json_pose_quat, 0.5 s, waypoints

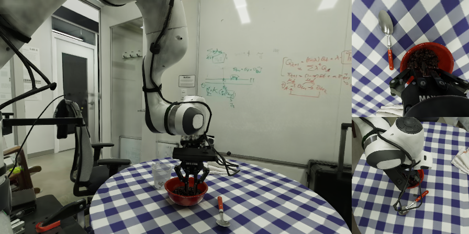R 552 -9 44, -1 0 -100, -53 85 0, 22. Camera 19 -385 374, 76 65 -9, 65 -76 2
{"arm": {"position": [0.552, -0.009, 0.044], "rotation": [0.007, 0.276, -0.961, 0.000], "gripper": 0.022}}

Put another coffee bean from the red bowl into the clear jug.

{"arm": {"position": [0.555, -0.008, 0.034], "rotation": [0.003, 0.270, -0.963, 0.000]}}
